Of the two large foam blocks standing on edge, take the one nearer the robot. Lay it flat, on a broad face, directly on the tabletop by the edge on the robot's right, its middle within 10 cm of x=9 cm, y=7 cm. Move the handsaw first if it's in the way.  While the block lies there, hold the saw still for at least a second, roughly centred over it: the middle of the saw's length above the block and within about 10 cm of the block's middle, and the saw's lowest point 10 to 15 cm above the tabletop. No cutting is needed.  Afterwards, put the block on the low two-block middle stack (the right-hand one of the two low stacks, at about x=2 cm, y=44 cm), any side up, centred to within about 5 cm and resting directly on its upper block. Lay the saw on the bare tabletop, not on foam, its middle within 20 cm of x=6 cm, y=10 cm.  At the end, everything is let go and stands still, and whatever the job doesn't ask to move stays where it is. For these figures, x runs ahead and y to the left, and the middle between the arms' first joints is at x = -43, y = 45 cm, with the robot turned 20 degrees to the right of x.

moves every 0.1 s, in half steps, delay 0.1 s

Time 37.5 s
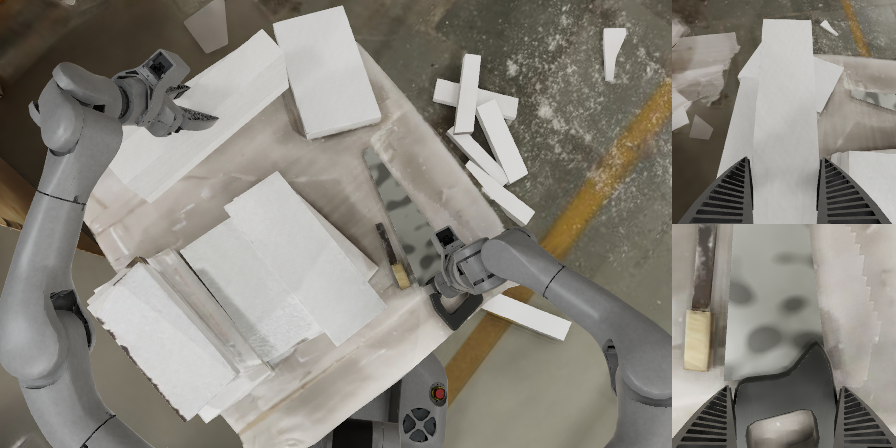C580 R565858281500600500589500546104e614738234 L439781355531590529568500427068e408698248

R501498504 L506494501
R501498504
hold
hold
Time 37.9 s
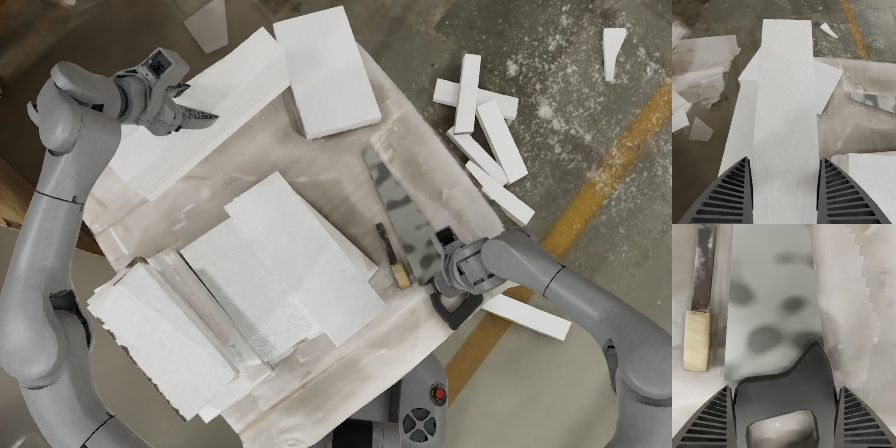C580 R565858281500600500589500546104e614738234 L439780355532590530568500427068e408697248

hold
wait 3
R500482500500500500517 L518484502499488498490
R500464500500500500517 L538468505499478498490
R500440503502504506516 L564468501495466493490
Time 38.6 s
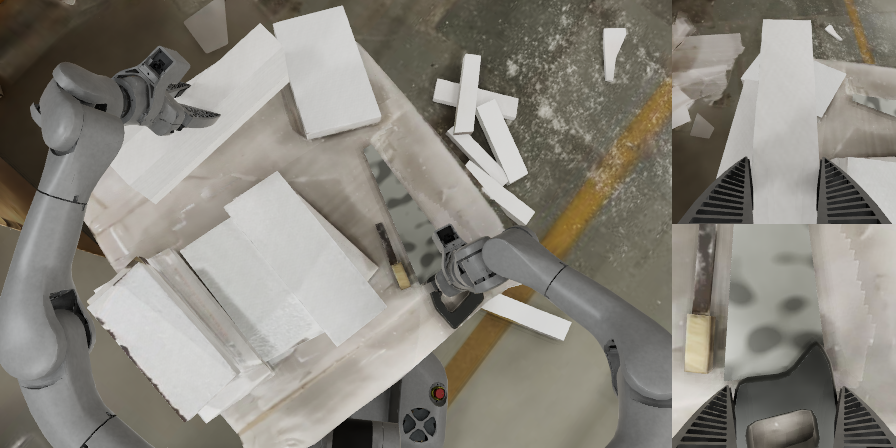C580 R565855282500600500589500546110e615737233 L441778355531590531573499431068e408697248

R501428509503508510500 L577478494493454490490
R507428524506518518500 L581502482489452488490
R510434535510528525500 L578486489492440486490e514462502
R511442539512534531500 L588478486491430480490e502478496
